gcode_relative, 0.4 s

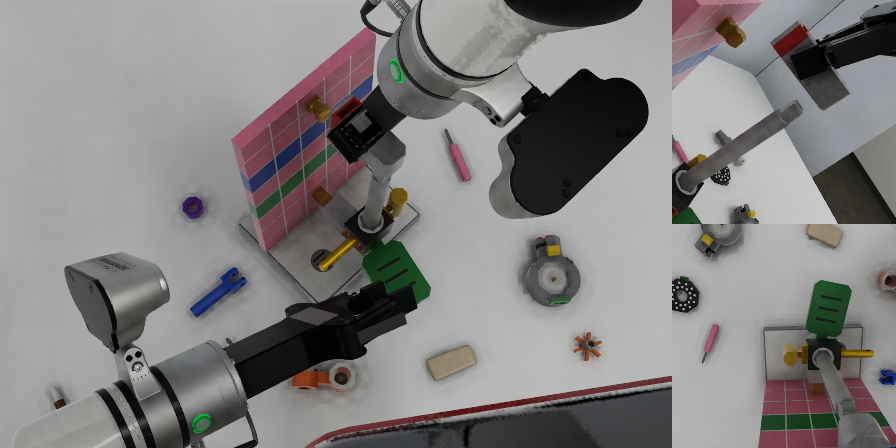R 379 -12 281, 25 18 -95, -56 83 1, 24. L 256 -7 238, 35 -88 -32, -42 -46 78, 30. Camera 100 55 831, 35 -6 -93, -16 -99 0

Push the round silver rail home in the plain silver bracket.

T1 G91 G1 X0.6 Y0.5 Z-2.3 A0.0 B0.0 C0.0 S0.0
T2 G91 G1 X0.4 Y-2.7 Z3.7 A-1.0 B-1.0 C-0.7 S30.7
